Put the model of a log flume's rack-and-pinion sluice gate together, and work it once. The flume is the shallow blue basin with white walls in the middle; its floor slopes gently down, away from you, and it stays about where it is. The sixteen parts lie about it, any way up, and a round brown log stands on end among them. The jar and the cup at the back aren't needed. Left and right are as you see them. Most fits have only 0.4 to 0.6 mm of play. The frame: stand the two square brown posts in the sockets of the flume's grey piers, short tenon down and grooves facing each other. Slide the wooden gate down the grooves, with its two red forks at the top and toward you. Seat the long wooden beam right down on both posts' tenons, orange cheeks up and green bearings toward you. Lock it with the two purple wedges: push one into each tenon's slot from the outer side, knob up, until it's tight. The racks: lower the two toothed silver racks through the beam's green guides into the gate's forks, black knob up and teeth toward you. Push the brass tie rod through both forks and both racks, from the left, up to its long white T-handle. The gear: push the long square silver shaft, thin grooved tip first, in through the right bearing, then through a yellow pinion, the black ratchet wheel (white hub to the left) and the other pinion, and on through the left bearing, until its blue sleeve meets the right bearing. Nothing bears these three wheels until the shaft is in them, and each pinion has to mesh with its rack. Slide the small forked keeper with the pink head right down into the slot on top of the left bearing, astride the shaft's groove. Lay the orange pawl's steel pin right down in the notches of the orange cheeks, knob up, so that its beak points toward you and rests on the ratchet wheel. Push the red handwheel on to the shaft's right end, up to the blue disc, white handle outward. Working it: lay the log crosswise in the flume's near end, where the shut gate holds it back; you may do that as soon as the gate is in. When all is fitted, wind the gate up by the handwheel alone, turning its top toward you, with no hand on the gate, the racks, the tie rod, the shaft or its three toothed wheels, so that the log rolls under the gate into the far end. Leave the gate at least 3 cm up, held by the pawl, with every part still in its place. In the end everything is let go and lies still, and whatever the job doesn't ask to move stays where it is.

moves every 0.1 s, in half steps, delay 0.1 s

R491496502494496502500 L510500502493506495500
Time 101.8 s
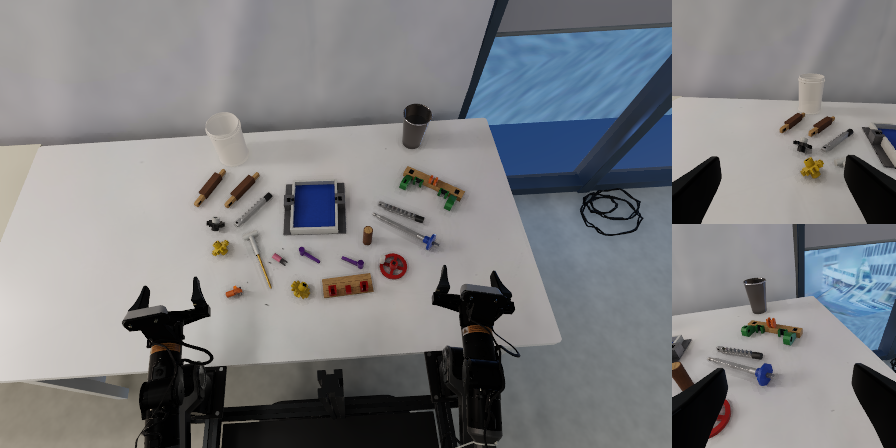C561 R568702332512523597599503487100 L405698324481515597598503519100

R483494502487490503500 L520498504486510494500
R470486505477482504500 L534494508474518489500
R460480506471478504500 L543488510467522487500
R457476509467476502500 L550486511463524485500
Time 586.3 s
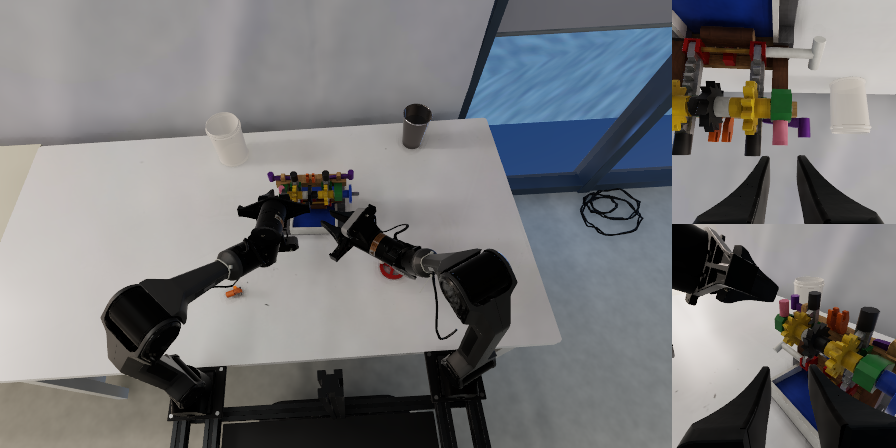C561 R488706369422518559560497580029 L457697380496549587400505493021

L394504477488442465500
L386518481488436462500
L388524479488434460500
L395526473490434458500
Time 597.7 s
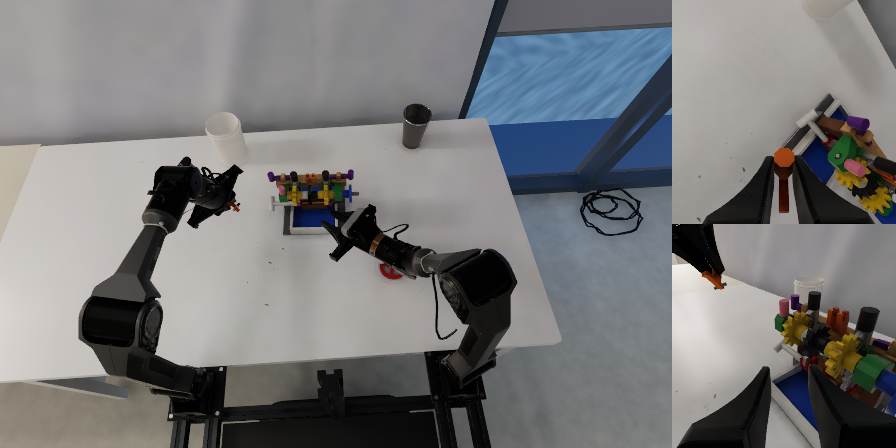C561 R488706369422518559560497580029 L432694375509591541567464565014

L550482560526522514490
L560482562529524514490
L553486554525522513490
L563486553526524511490
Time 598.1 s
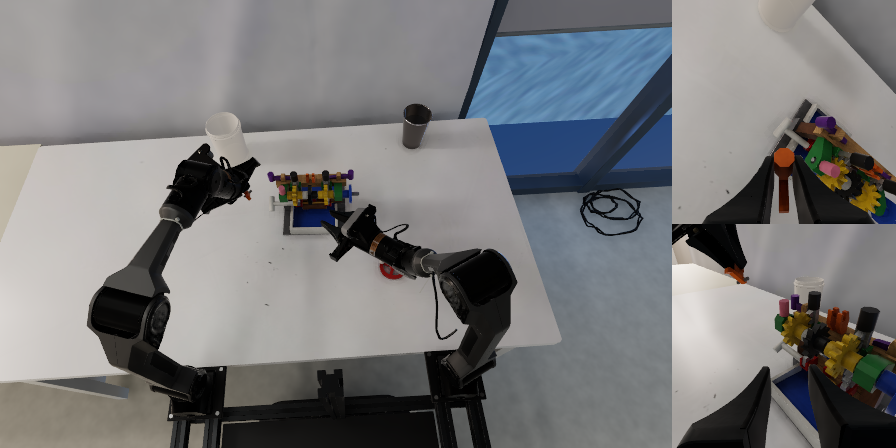C561 R488706369422518559560497580029 L440692383507586551577463552014

L571486552528526513490
L565486546526524511490
L574486544528526510490
L581484543529528509490
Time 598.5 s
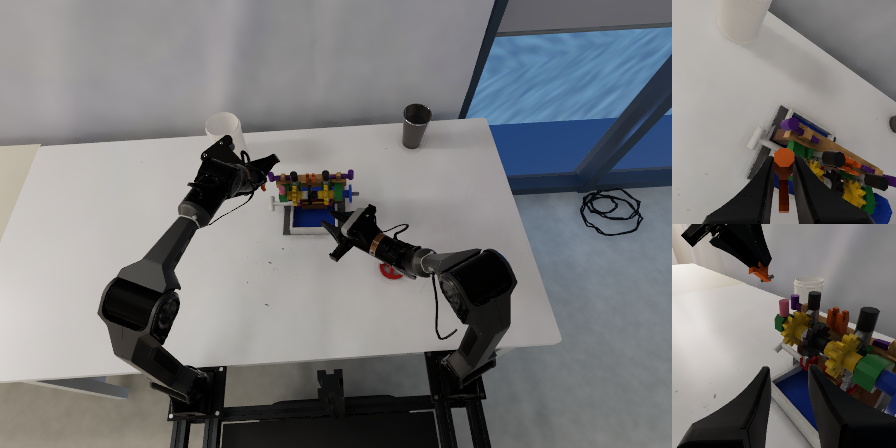C561 R488706369422518559560497580029 L449690388508580559585463538014

L577486541526526509490
L586486536528526507490
L590486532528528507490
L588488529527526506490
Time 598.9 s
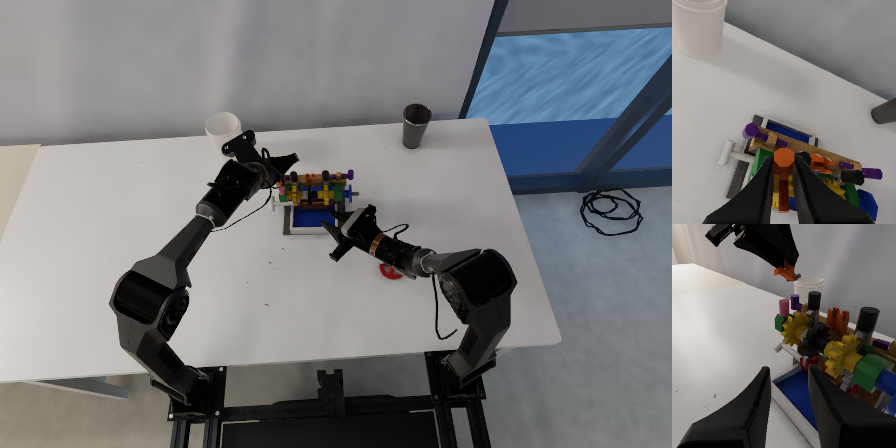C561 R488706369422518559560497580029 L460689393512573567591465522014

L579498523522524504490
L567508518520520504490
L559512515517518501490
L550514511514516501490
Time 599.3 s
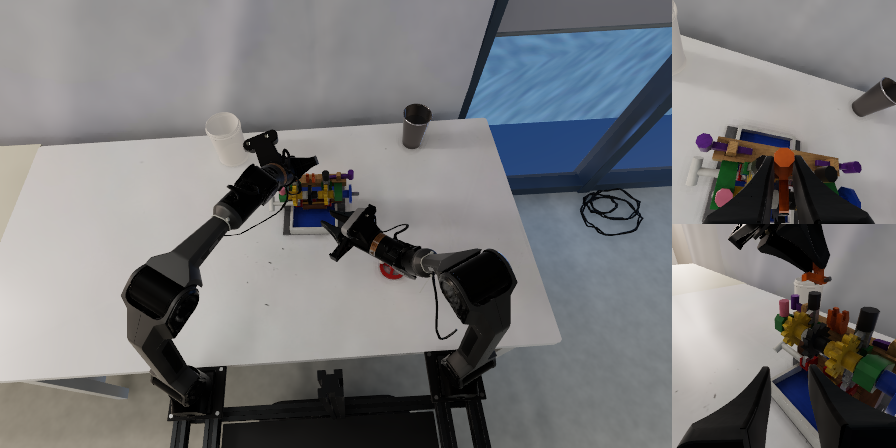C561 R488706369422518559560497580029 L471689396518566573594466507014

L542518508511514501490
L532516506508510500490
L525518504506508500490
L520520501503506500490
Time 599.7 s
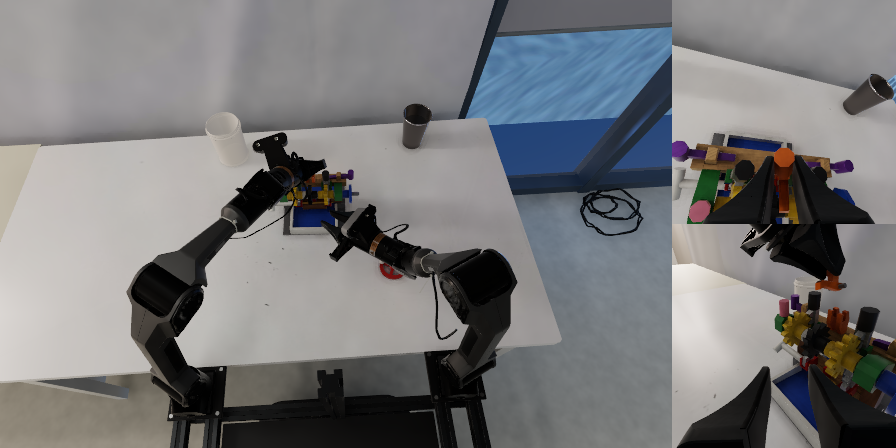C561 R488706369422518559560497580029 L474690397520564574594467502014

L517524501
L517528501
L517528501501506499490
L517522501503506497490
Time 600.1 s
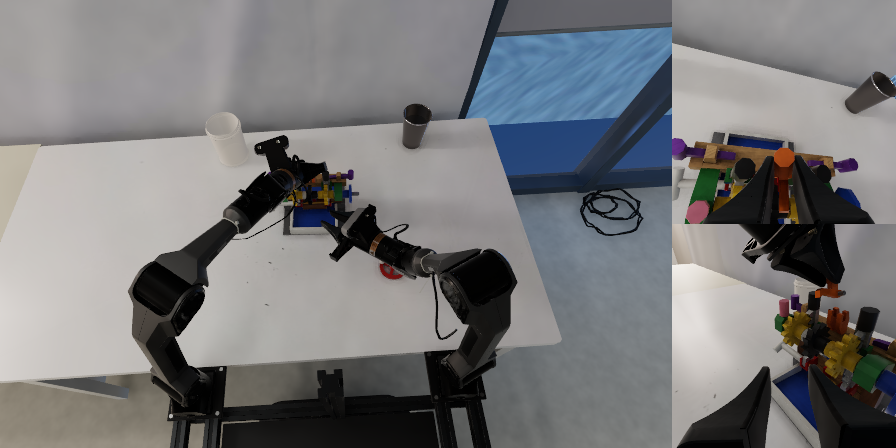C561 R488706369422518559560497580029 L474692397520564574594467502014

L517514501503506497490
L515508502503506497490
L515506502
L515506502
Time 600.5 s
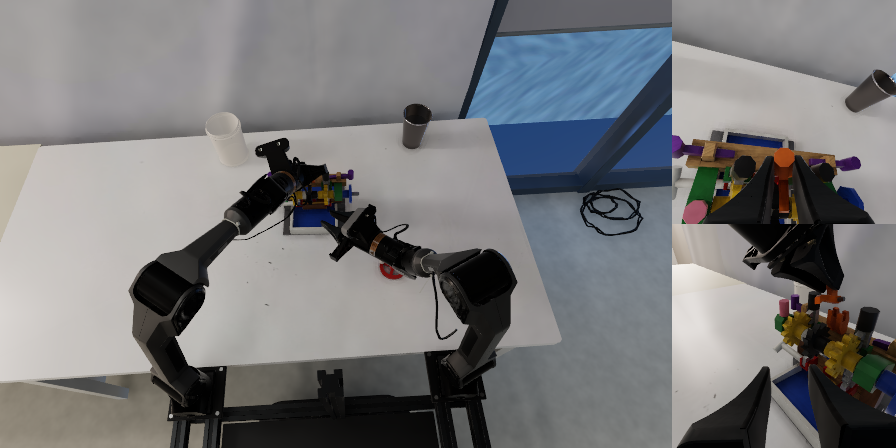C561 R488706369422518559560497580029 L475694397521563574594467502014

L515508502
L513508502
L508506500
L506502498
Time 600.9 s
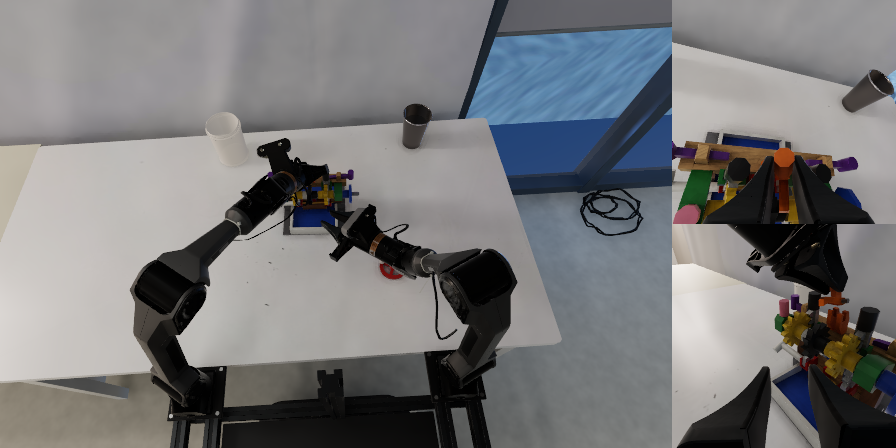C561 R488706369422518559560497580029 L476694397523562575594466500014

hold
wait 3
L499500499
L499500496503500500490
L499504496
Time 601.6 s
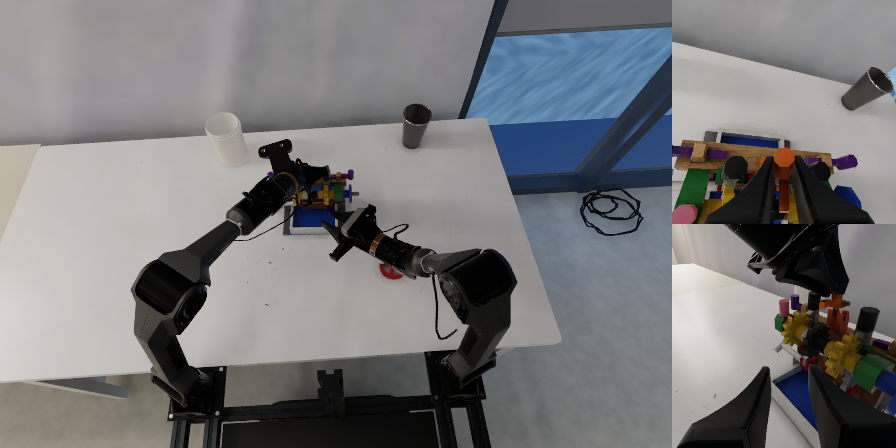C561 R488706369422518559560497580029 L477695397523563574594466499014

L500504497
L497502500
L496504498503498500490
L492506497
